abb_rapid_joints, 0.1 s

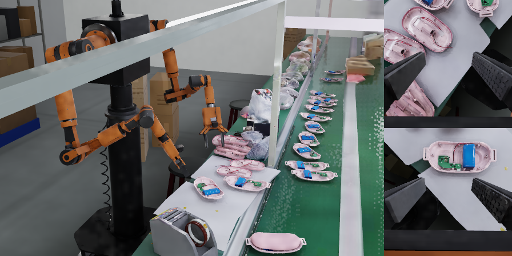R joints 104 -78 -102 -109 27 94 -19, 364 -177 102, 36 31 -88, 64 -77 -1, 73. L joints -98 -84 142 -116 -12 89 1, 417 114 107, 23 -37 -90, -84 -54 0, 72. Torso joints 30. Base. Camera 921 -1734 903, -30 89 -34, 95 32 0
T_ROB_R: MoveAbsJ [104.3,-78.4,-102.4,-109.2,26.9,93.8,-18.6], vmax, fine, tool0;
T_ROB_R: g_MoveTo 72.6;
T_ROB_L: MoveAbsJ [-98.4,-83.9,141.9,-115.5,-12.1,89.5,0.6], vmax, fine, tool0;
T_ROB_L: g_MoveTo 72.2;
Set_torso [30.0];
Set_base [0.0,0.0,0.0];

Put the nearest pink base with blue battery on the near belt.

Set_base [9.7,0.9,0.0];
